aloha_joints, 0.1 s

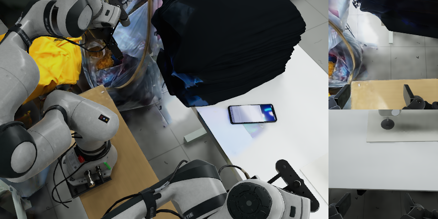R joints -1 -65 -10 -163 -6 127 -5, 347 -287 406, 49 0 -87, -1 -100 -1, 89. L joints 36 -63 14 -159 2 107 43, 208 429 375, 28 -1 -96, -1 -100 1, 89. Camera -8 -346 1218, 25 47 -85, 88 -47 0
[0.635, -1.108, 0.241, -2.776, 0.027, 1.874, 0.750, 1.00, -0.023, -1.135, -0.171, -2.844, -0.103, 2.213, -0.090, 1.00]

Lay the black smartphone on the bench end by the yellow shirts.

[0.620, -1.306, 0.115, -2.872, -0.039, 1.761, 0.655, 1.00, -0.023, -1.135, -0.171, -2.844, -0.103, 2.213, -0.090, 1.00]
